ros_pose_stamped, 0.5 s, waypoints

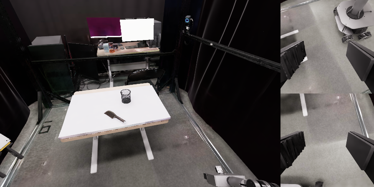R 609 -394 -76, 51 2 -86, 1 -100 -2, 72. L 549 581 155, -12 -63 -76, -98 20 0, 72. Base. Camera 251 4 743, 82 1 -57, 1 -100 -1
right_pose: {position: {x: 0.6094, y: -0.3939, z: -0.0763}, orientation: {x: -0.965, y: -0.001, z: -0.262, w: 0.012}}
right_gripper: {position: 0.0720}
left_pose: {position: {x: 0.5485, y: 0.5806, z: 0.1547}, orientation: {x: 0.595, y: -0.726, z: 0.219, w: 0.265}}
left_gripper: {position: 0.0718}
base: {forward: 0.0000, left: 0.0000, turn_left: 0.000}

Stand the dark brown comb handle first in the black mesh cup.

right_pose: {position: {x: 0.6094, y: -0.3942, z: -0.0762}, orientation: {x: -0.965, y: -0.001, z: -0.262, w: 0.012}}
left_pose: {position: {x: 0.5484, y: 0.5807, z: 0.1547}, orientation: {x: 0.595, y: -0.726, z: 0.219, w: 0.265}}
base: {forward: 0.0246, left: 0.0051, turn_left: -0.045}
